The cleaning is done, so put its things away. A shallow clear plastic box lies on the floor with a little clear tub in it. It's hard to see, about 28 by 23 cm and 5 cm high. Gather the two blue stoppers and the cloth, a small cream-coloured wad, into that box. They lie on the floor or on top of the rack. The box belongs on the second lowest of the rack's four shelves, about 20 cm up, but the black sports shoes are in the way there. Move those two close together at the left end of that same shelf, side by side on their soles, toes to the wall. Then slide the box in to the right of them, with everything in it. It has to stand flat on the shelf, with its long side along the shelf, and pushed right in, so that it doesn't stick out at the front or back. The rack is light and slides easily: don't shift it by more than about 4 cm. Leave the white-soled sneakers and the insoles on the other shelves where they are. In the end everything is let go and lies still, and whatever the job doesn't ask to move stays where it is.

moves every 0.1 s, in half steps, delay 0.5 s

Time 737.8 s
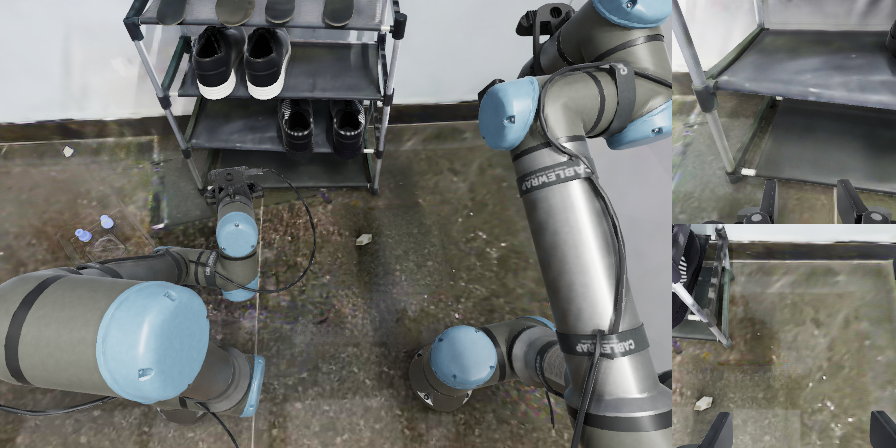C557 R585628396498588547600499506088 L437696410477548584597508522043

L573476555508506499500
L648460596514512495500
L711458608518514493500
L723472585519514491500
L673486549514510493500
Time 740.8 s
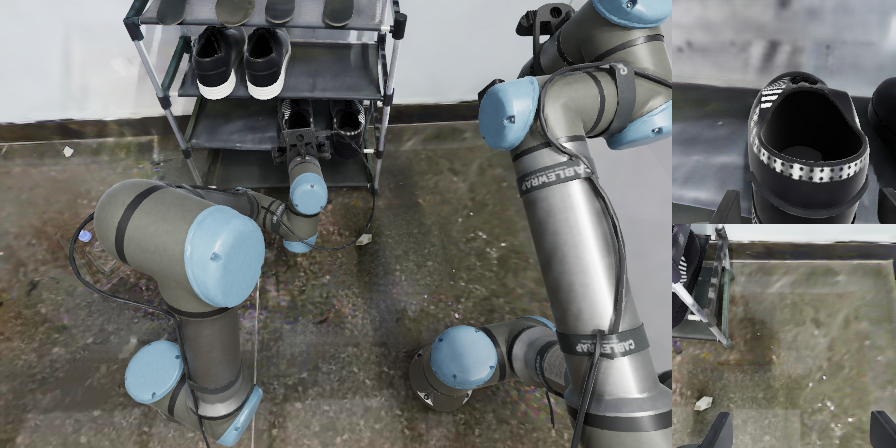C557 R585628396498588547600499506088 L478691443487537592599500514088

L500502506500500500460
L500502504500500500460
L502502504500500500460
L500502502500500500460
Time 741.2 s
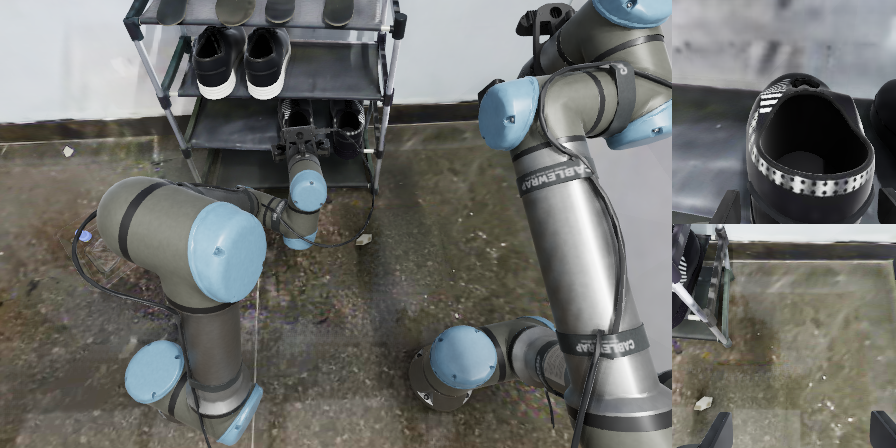C557 R585628396498588547600499506088 L477691445487537592599500514088

L500498502500500500460
L500494500500500500460
L500486500500500500460
L500478500
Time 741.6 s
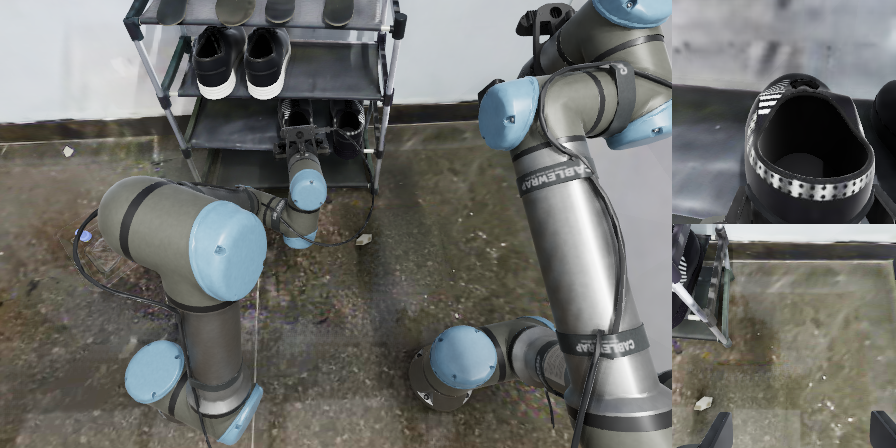C557 R585628396498588547600499506088 L477691445487537592599500514074

L500482502
L500490502
hold
hold
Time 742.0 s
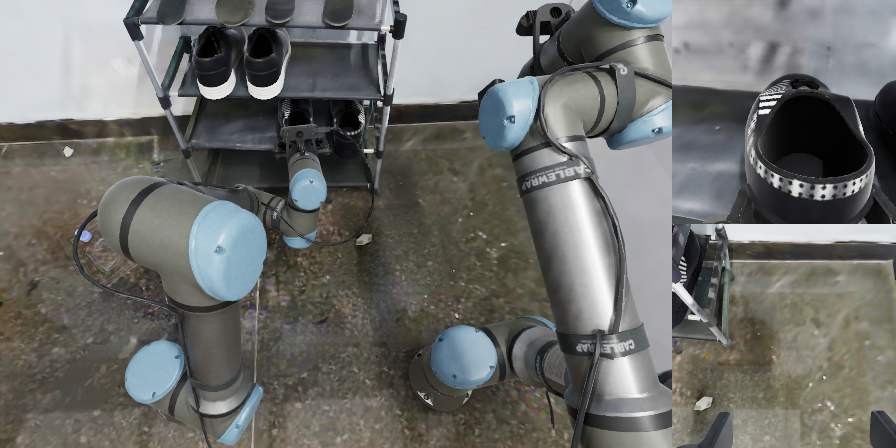C557 R585628396498588547600499506088 L477691446487537592599500514072

L486498507
L447498521498500500490
L393496535496502500490
L345494540494504498490
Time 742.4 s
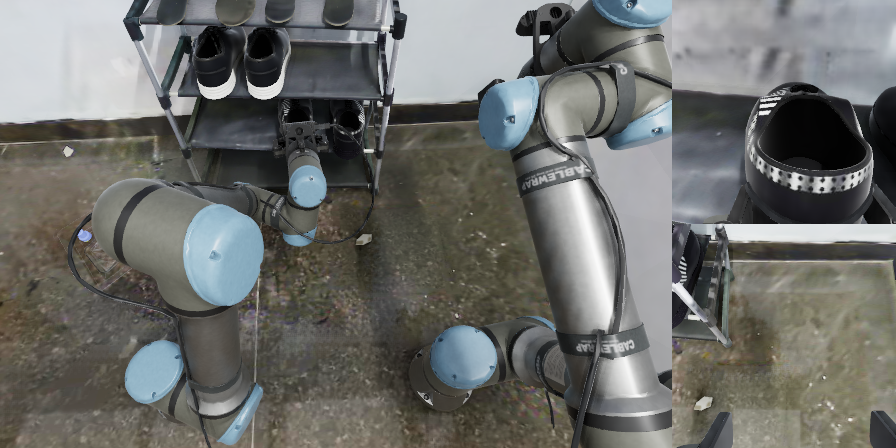C557 R585628396498588547600499506088 L477689446487537592599500514072

L315490534496506498490
L304486519498506498490
L313480502502508500490
L336478487504506502490
L373480482506506502490
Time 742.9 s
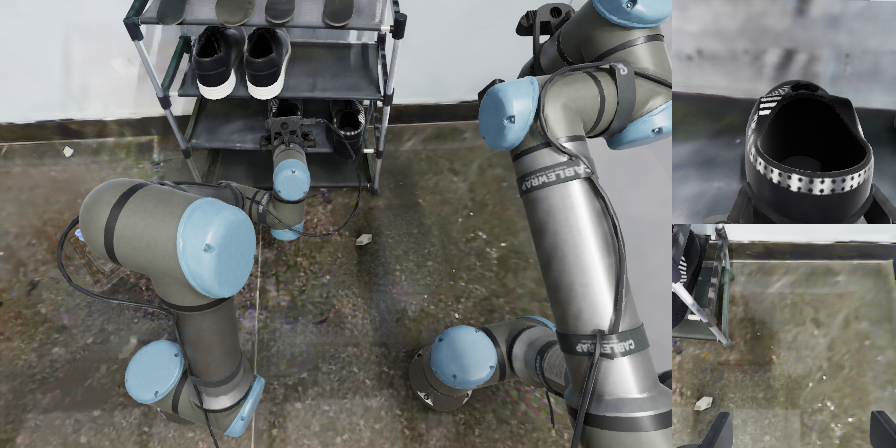C557 R585628396498588547600499506088 L462688451489539591599500512072

L419488485
L464494492
L492498497
hold
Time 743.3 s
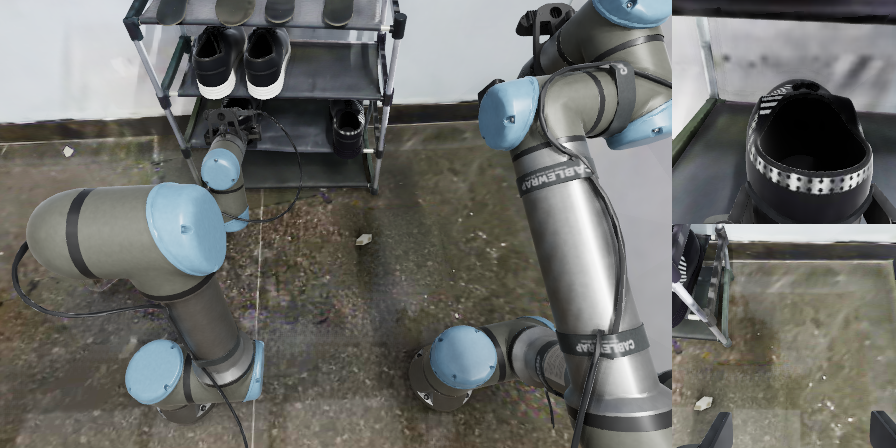C557 R585628396498588547600499506088 L431685453492540591600499509072

hold
hold
L492506499
L482512501
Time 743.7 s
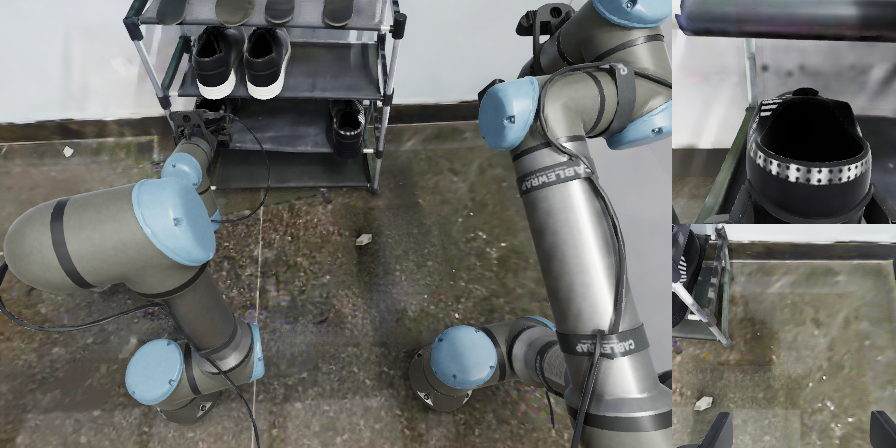C557 R585628396498588547600499506088 L417683451494538592600500507071

L482514501
L488510501
L496506502500500500517
L496504502500500500517
L498504500500500500517
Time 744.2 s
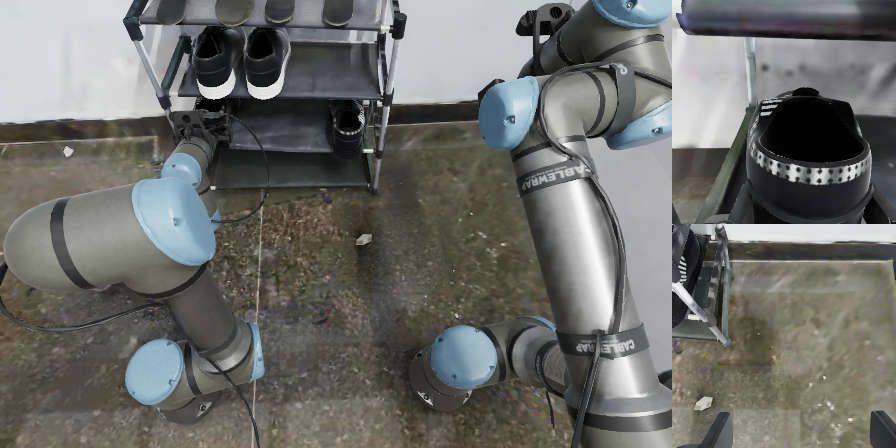C557 R585628396498588547600499506088 L416684451494538592600500506071

L498502500500500500514
L498498494
L499492490
L500480474
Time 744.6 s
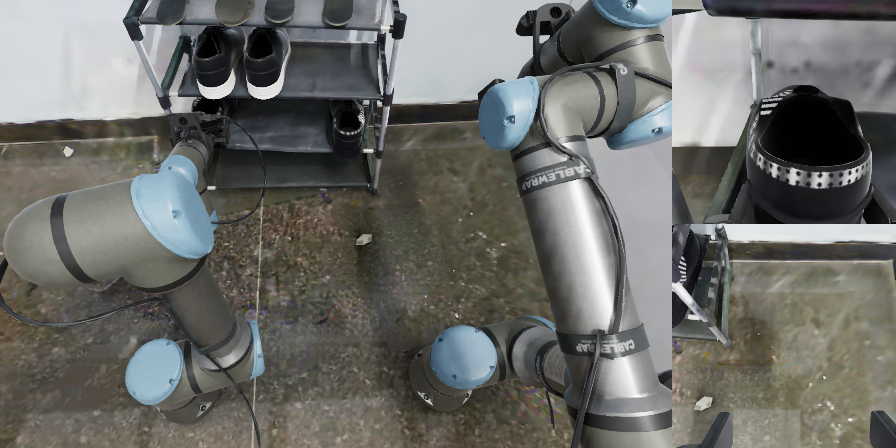C557 R585628396498588547600499506088 L415685451494538593600500506074

L500472462
L502456438
L503448426
L502460446
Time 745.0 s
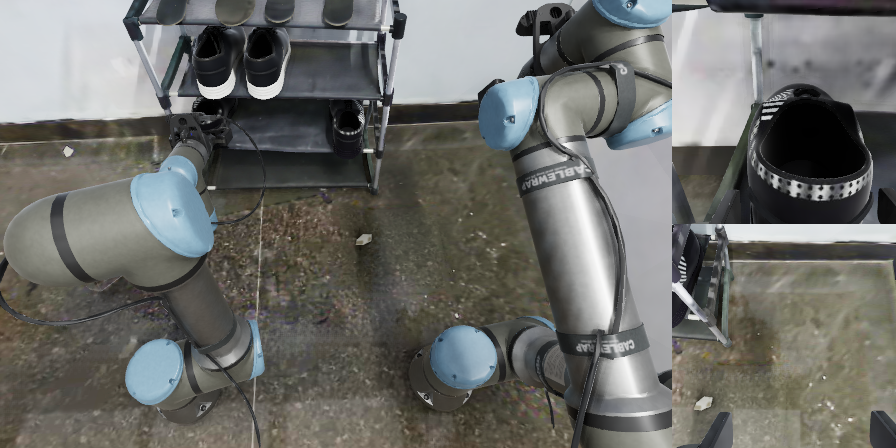C557 R585628396498588547600499506088 L415685450494537593600500506088

L499484478
hold
hold
hold
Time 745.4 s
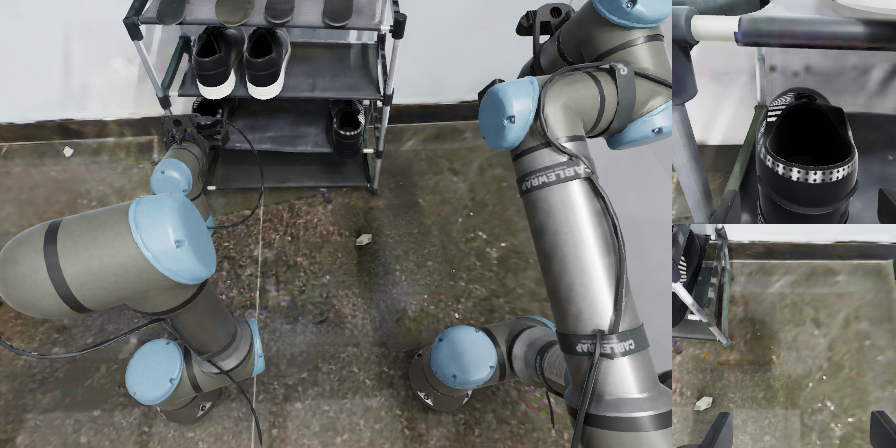C557 R585628396498588547600499506088 L415678441494538592600500506088

hold
L508504501
L532510500498498498500
L566520500494498498500
L598530498492498497500
L623536492492498497500
L642538479494496498500
L655534466496496498500
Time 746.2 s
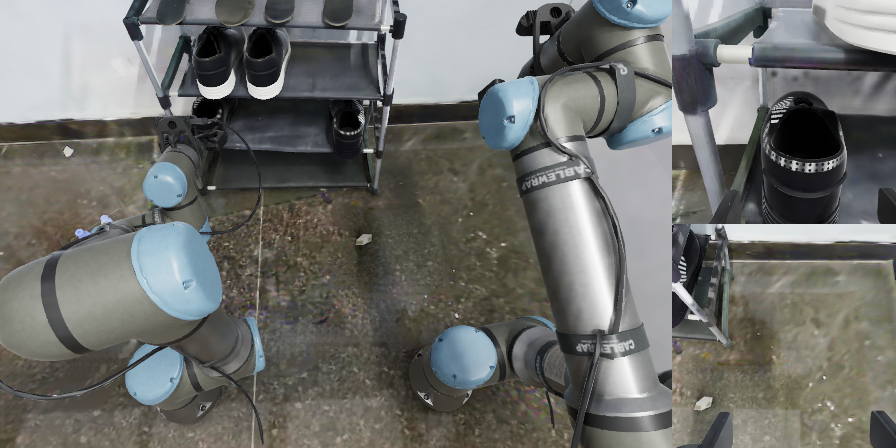C557 R585628396498588547600499506088 L417676438494538592600500507088

L655530454
L650526444500498502500
L634520437
L614514437504498502500
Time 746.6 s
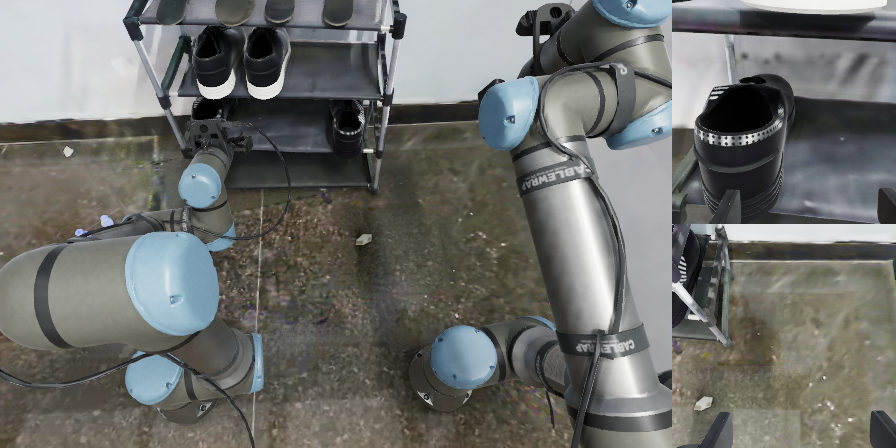C557 R585628396498588547600499506088 L437682436493542590600499509088

L586508445
L554504463
L525500484
L506500496
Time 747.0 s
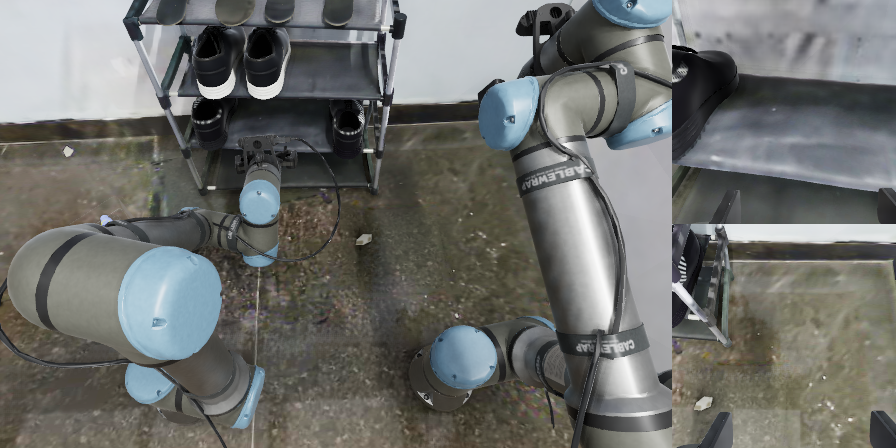C557 R585628396498588547600499506088 L464687427491543590599499510088

hold
hold
hold
L519498511
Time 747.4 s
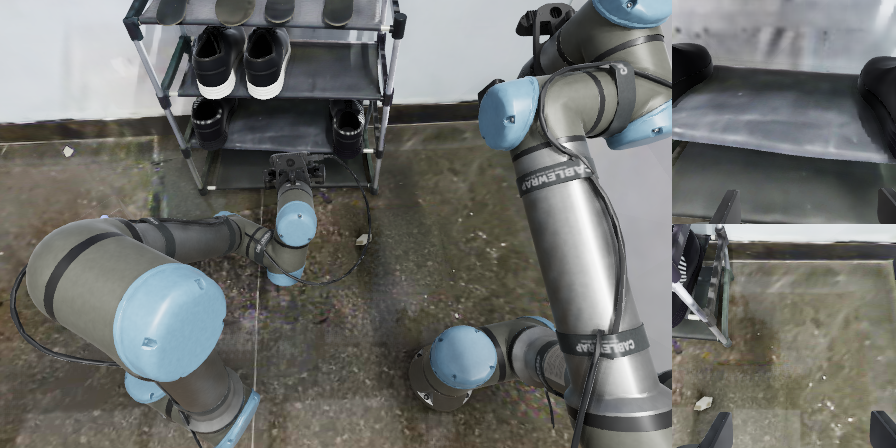C557 R585628396498588547600499506088 L476689419491541591599499511088

L570498535502498502500
L637500557504498502500
L682508560506500502500
L684512544506500500500
L637514523
L568508508
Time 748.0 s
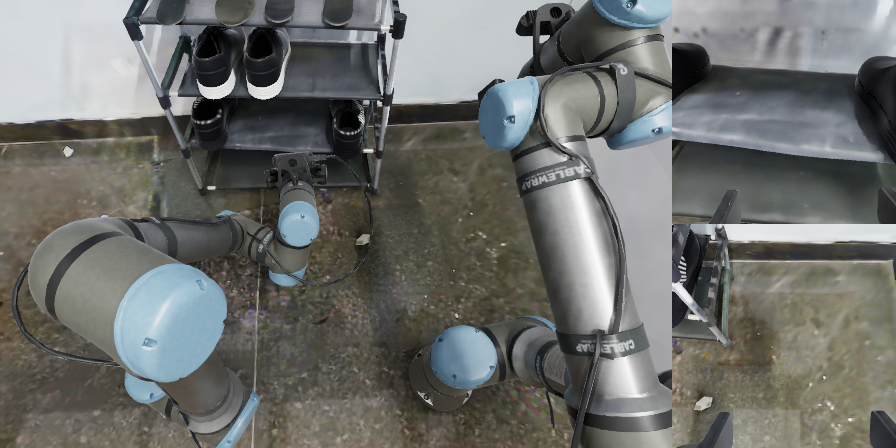C557 R585628396498588547600499506088 L478688420490541591599500511088

L518504501
hold
hold
hold
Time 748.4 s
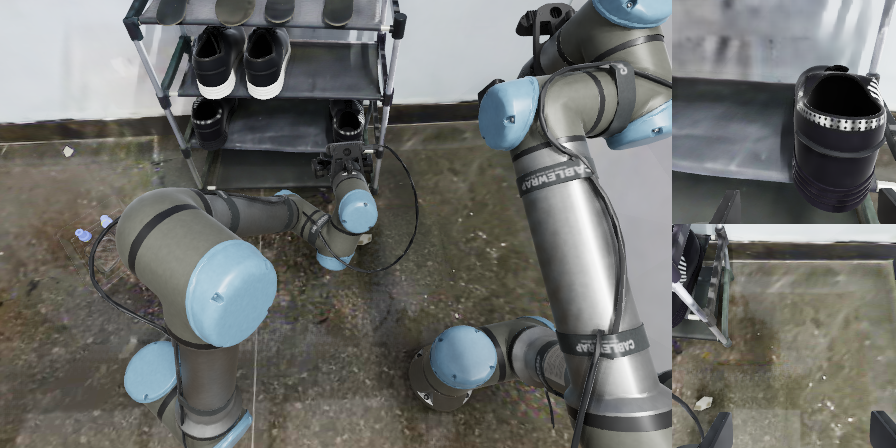C557 R585628396498588547600499506088 L508689430490538592599500511088

L499502512
L498504524
L496506534
L496506534
L496504524
L499502522
L499502522
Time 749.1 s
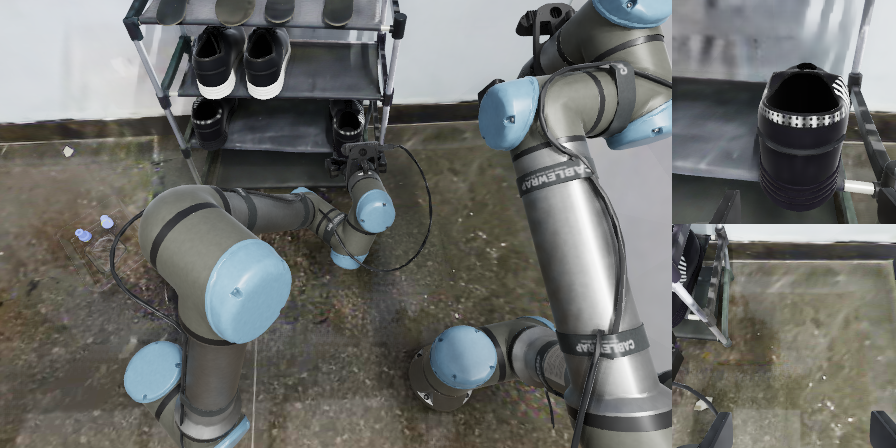C557 R585628396498588547600499506088 L513691432489538592599500511088

L496502528
L496502524
L497502522
L499502520
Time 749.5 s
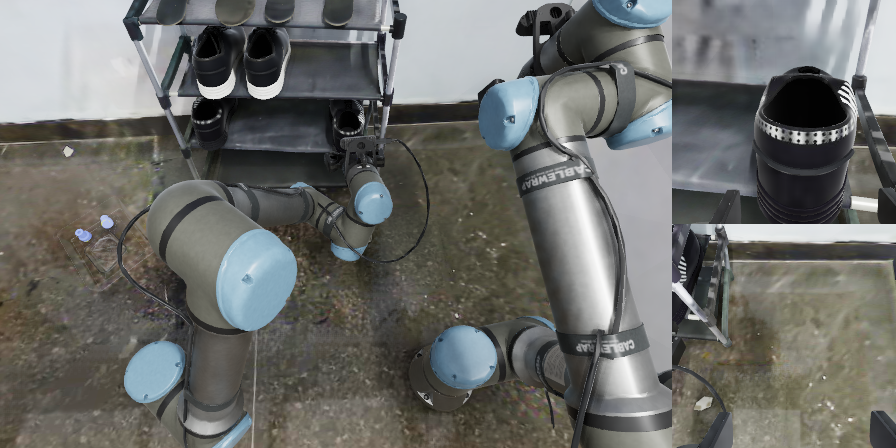C557 R585628396498588547600499506088 L512691436489538592599500511088

L499502520
L499500516
L497500514
L497500514
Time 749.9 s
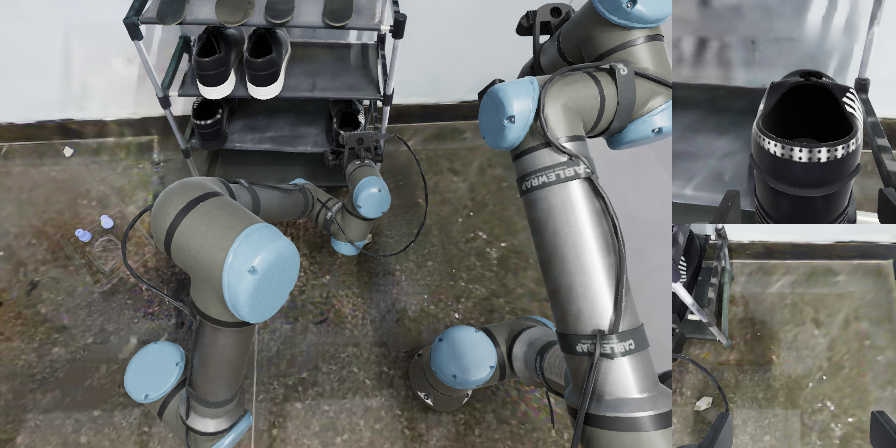C557 R585628396498588547600499506088 L512692441489538592599500511088

L497502514
L499502510
L500500506
L500500506
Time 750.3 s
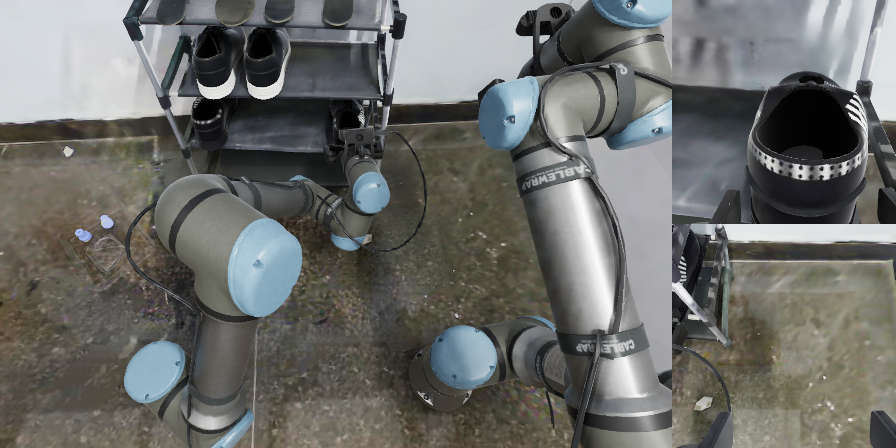C557 R585628396498588547600499506088 L512692444489538592599500511088

L500500506502500500460
L500502504500500500460
L500500502500500500460
L500500502500500500460
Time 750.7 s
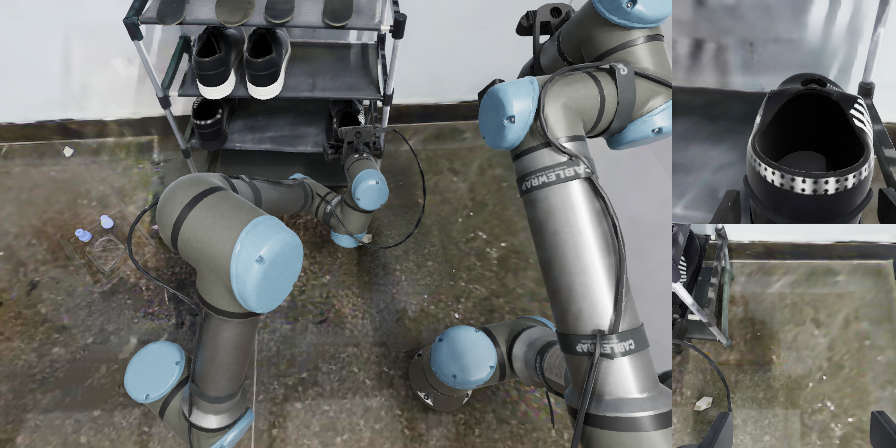C557 R585628396498588547600499506088 L511692445489538592599500511088

L500494502500500500460
L500490502500500500460
L500482500500500500460
L498476500
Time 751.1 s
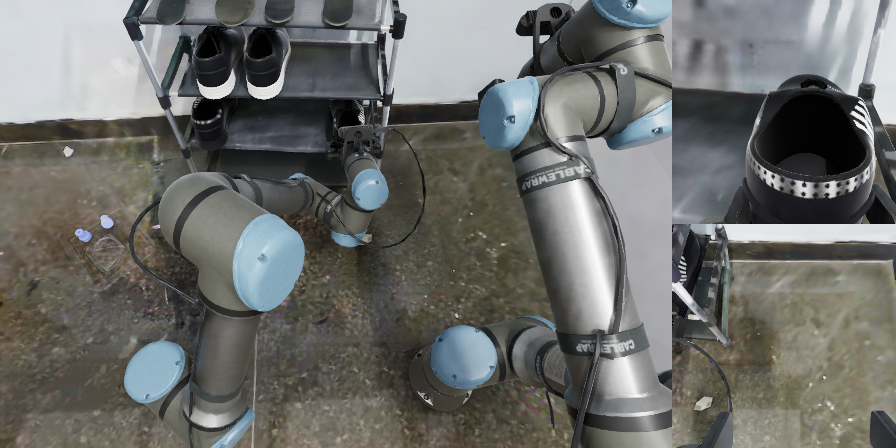C557 R585628396498588547600499506088 L511692446489538592599500512074

L498480500
L500488500
L500494500
L500496500
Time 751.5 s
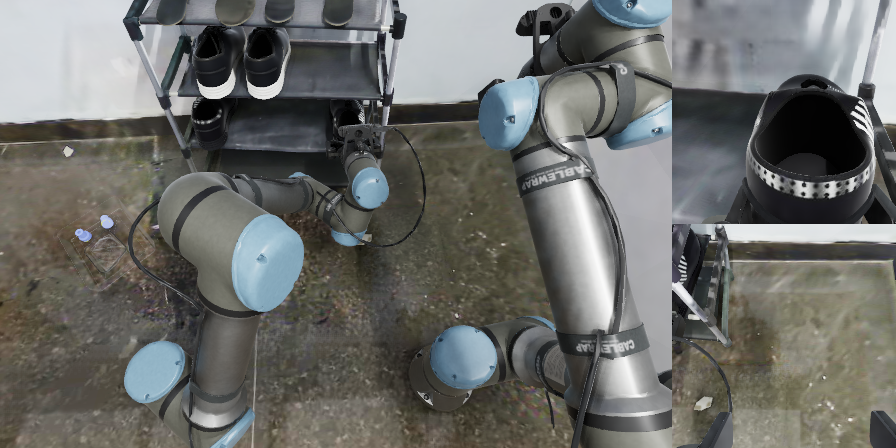C557 R585628396498588547600499506088 L511692446489538592599500511073

L500496500
hold
hold
hold
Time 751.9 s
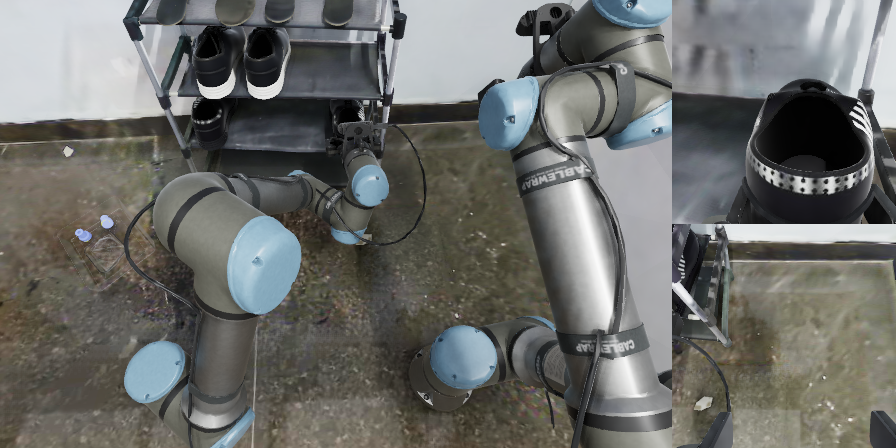C557 R585628396498588547600499506088 L511689446489538592599500511073

L457496509
L364494519498502500490
L283492516500504500490
L300492501
L396494495
L474498496
hold
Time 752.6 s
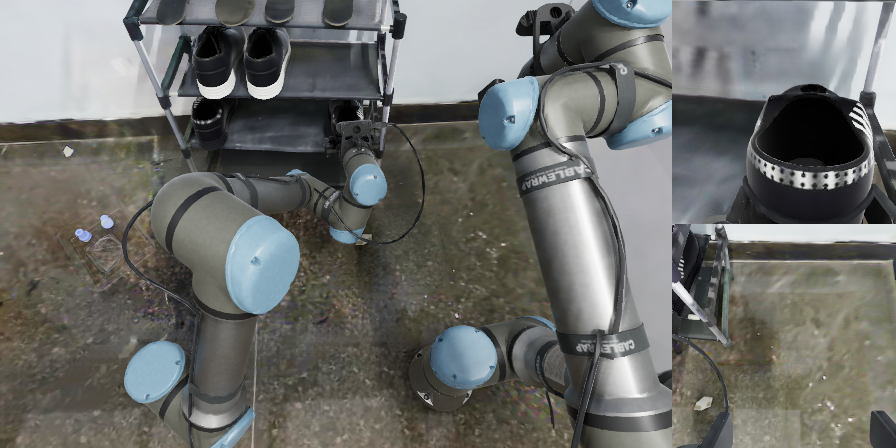C557 R585628396498588547600499506088 L503689448490538592599500511073

hold
hold
hold
hold
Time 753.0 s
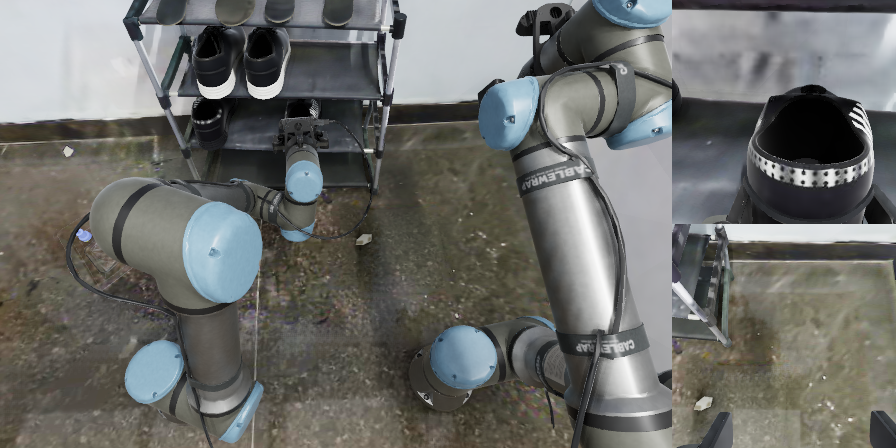C557 R585628396498588547600499506088 L478687448491537592600500510073

hold
L480502505
L429500513498502500490
L366496519
L331492513
L342490502502502500490
L388490495
L448492497
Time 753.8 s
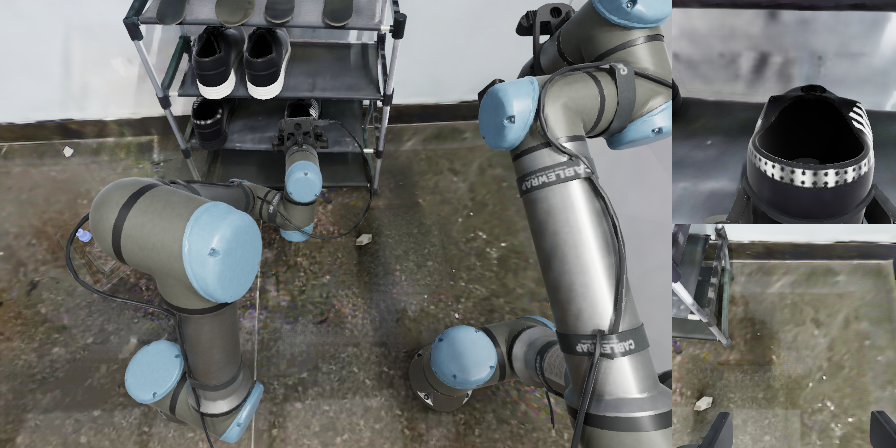C557 R585628396498588547600499506088 L475688449491538592600500509073

L488496499
hold
hold
hold
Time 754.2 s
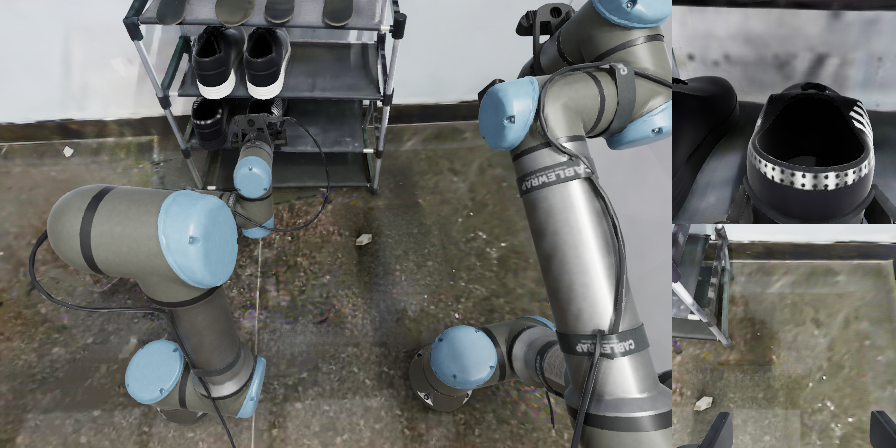C557 R585628396498588547600499506088 L449687450492538592600500508073

L490506501
L480512503
L480514503
L488510501
L496506500500500500515
L496506500500500500515
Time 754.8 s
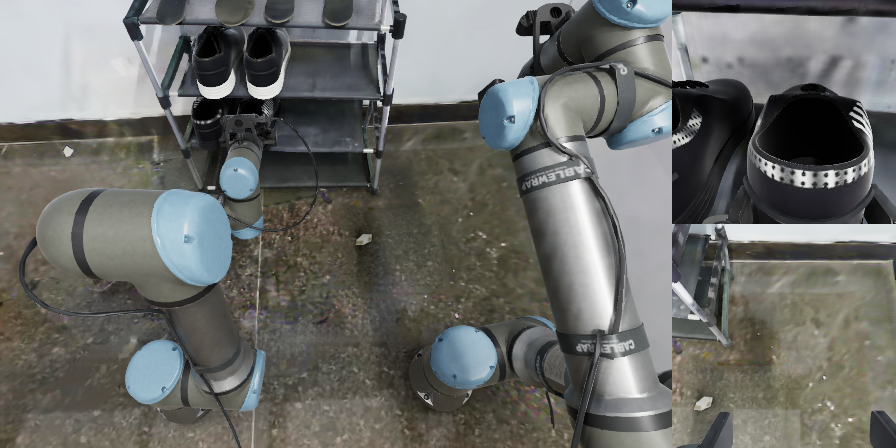C557 R585628396498588547600499506088 L445686450493538592600500508073

L498504500500500500515
L498504500498500500512
L500498494
L501494488
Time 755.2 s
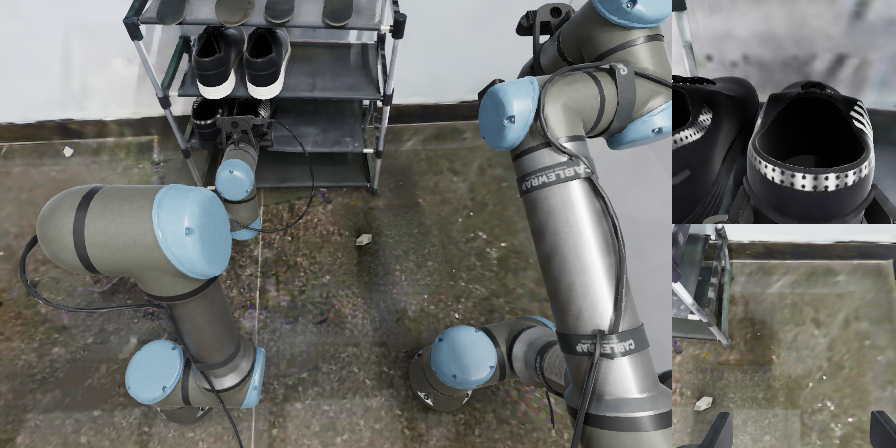C557 R585628396498588547600499506088 L443687450493537592600500508073

L502478472
L503472460
L508452440
L515440429
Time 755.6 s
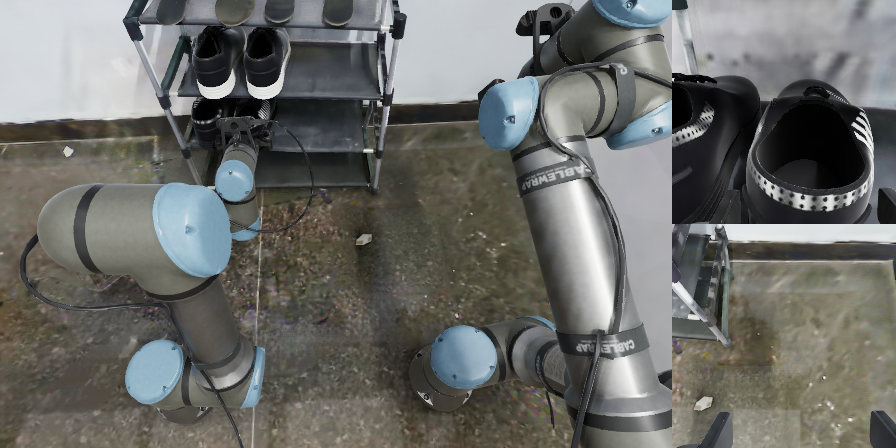C557 R585628396498588547600499506088 L443688450493538592600500508088

L532424434498508502500
L547418449496514502500
L538446476498514502500
L517474491
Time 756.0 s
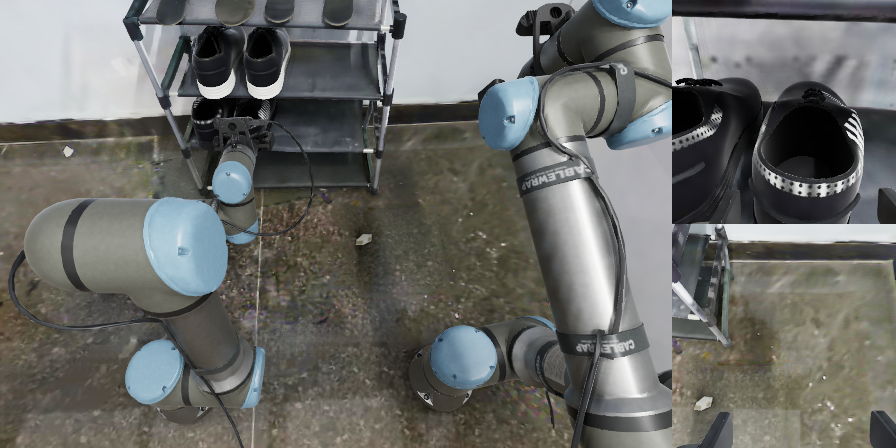C557 R585628396498588547600499506088 L443684445493538592600500508088

hold
hold
hold
hold
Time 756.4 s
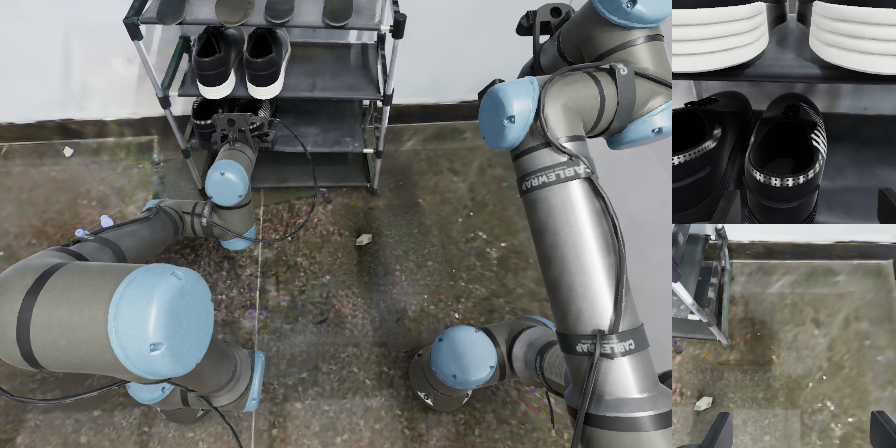C557 R585628396498588547600499506088 L449671434497539592600501503088

L522524501496506502500
L580582499488526505500
L657662484479554511500
L722728446473578514500
L657662452481556511500
L666672417479562509500
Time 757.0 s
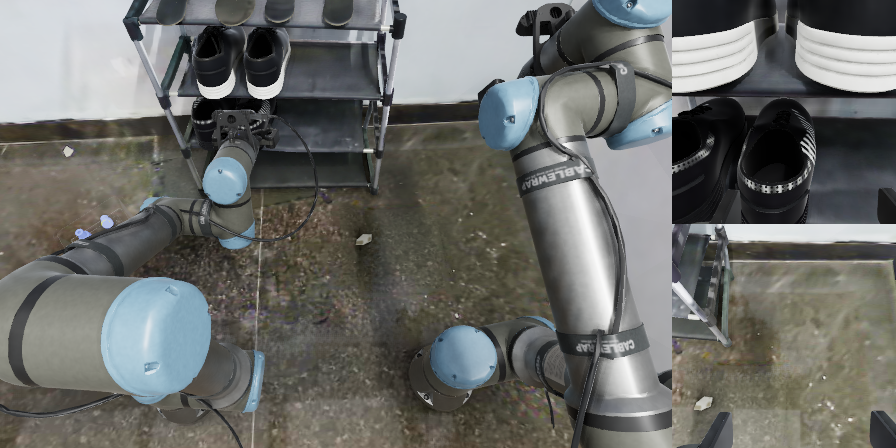C557 R585628396498588547600499506088 L450670434499539592600501500088

L673684375480570507500
L652666386482562507500
L620634376486554505500
L598610378488548503500
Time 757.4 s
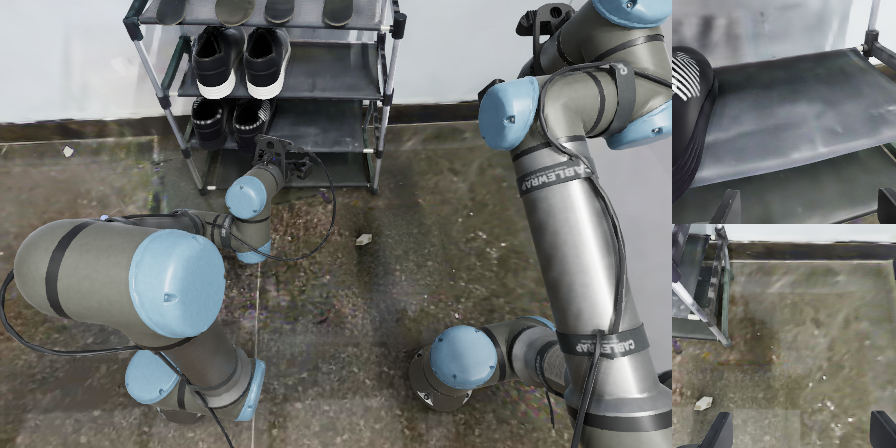C557 R585628396498588547600499506088 L477698429525551582594505468088

L597612370488548501500
L542548439494522500500
L509512485
hold
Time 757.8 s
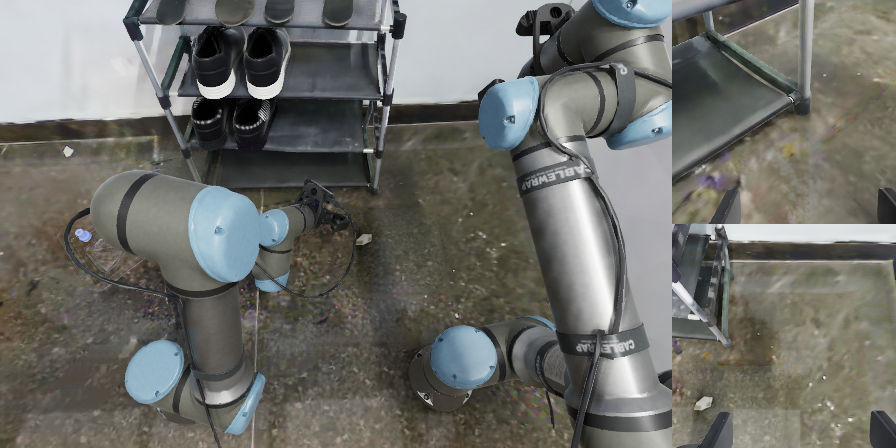C557 R585628396498588547600499506088 L505727410550561561576504435088

hold
hold
L505506508502502500460
L511516515502502500460
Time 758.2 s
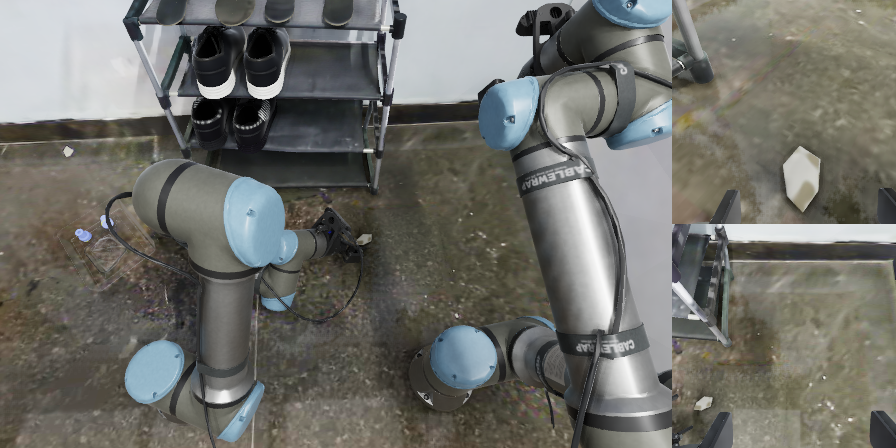C557 R585628396498588547600499506088 L517742393562565545559500419088

L513518515500502500460
L515518513498502500472
L517518513500500500487
L521522515
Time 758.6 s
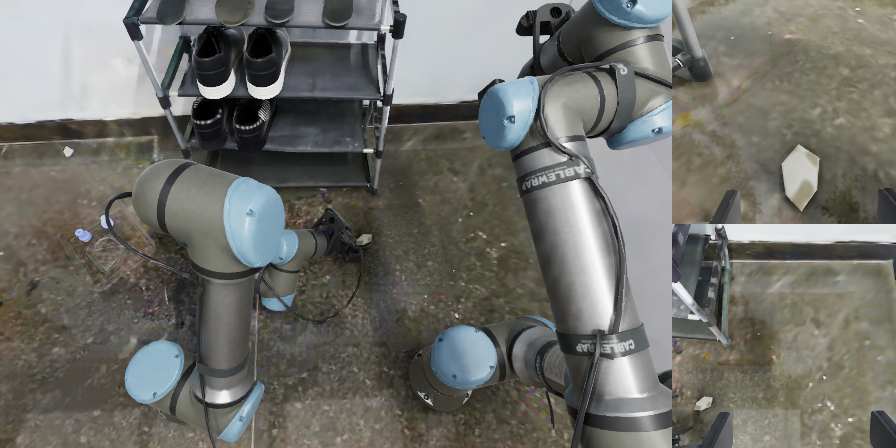C557 R585628396498588547600499506088 L518742393562565545559500419088

L521522513
L519518513
L514514507
L508510505
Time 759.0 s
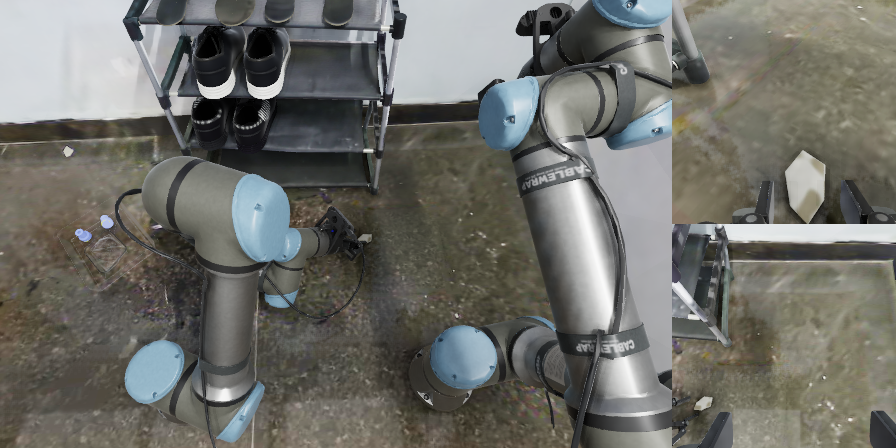C557 R585628396498588547600499506088 L520745396562564544558500418046

L504508502
L502506502
L500504500
L500504500
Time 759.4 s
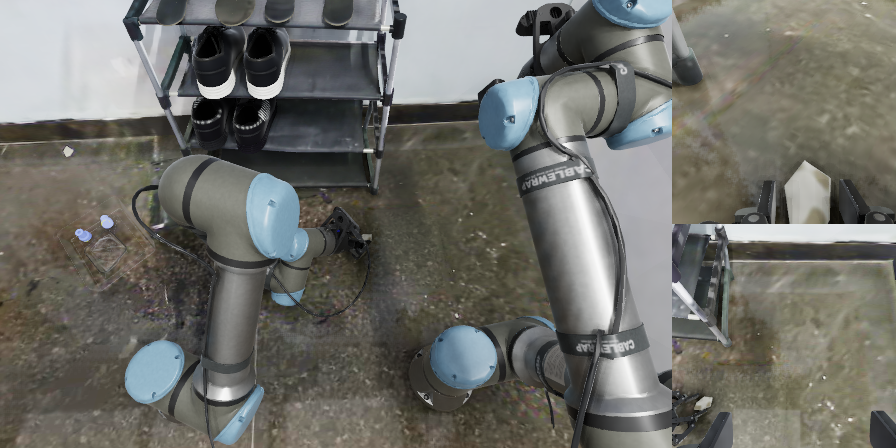C557 R585628396498588547600499506088 L523749398562564545558500419045

L500504500498500500460
L500504500498500500460
L500502500500500500460
L500498500502500500469
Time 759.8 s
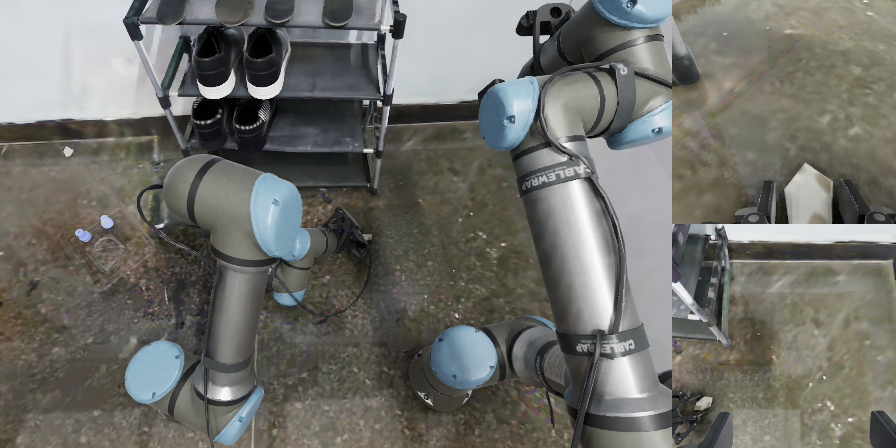C557 R585628396498588547600499506088 L524750399562564545558500419045

L500500500500500500472
L500502498498500500472
L500500500500500500472
hold
